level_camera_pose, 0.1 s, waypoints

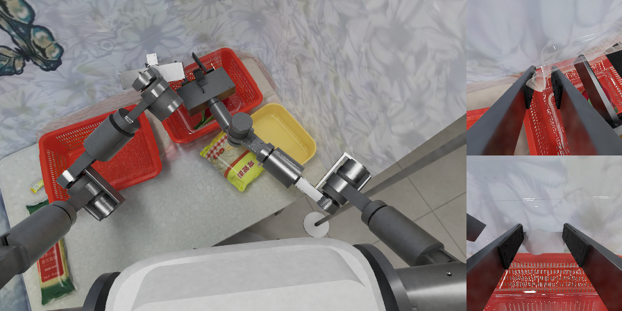R -152 823 639, -52 0 86, 86 -1 52, 55. L -232 810 588, -12 77 62, 98 -1 20, 20. Camera 997, 0 93 36, 100 0 0
R462706410448500586586499552055 L442702397488577562598499520020

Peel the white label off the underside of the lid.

R462706409448499585585499552082 L441702398490577563598499518000
